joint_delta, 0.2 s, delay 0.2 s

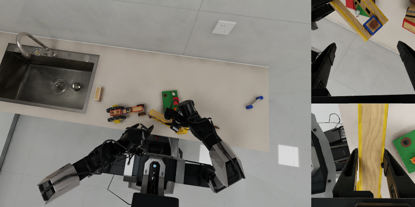R joints 34 119 -86 36 30 -31, 294 -41 174, -1 60 -80, 94 -26 -21, 31. L joints -51 90 -63 20 10 124, 249 83 253, 55 -40 -73, -1 87 -49, 83. Camera 239 20 950, 18 3 -98, 13 -99 -1

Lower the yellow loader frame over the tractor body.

R458497443415648654469 L532542442400485384501
